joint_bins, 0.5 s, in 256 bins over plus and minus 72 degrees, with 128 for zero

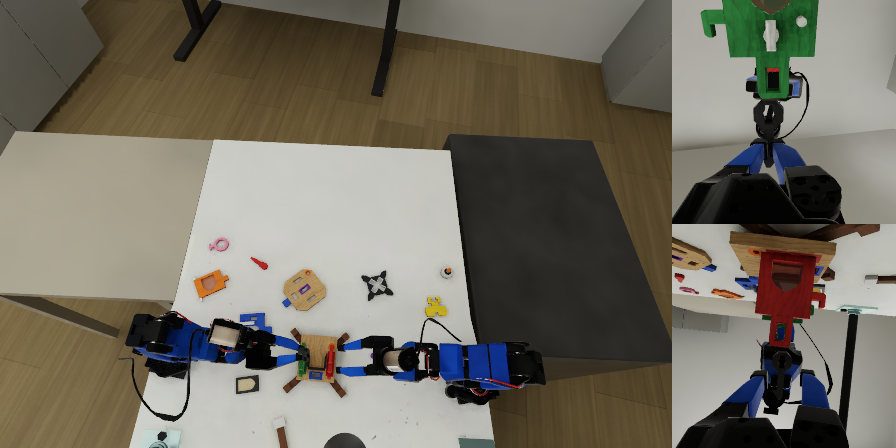R joints 13 -34 58 -5 99, -1 -44 136, 2 95 -32, -99 -1 -11, 30. L joints -8 -6 71 -76 93, 13 45 153, 2 -98 20, 100 2 0, 7. Camera -90 -19 824, 47 2 -88, 8 -100 2

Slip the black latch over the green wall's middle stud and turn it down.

128 77 113 227 129 67 128 122 132 132 128 0
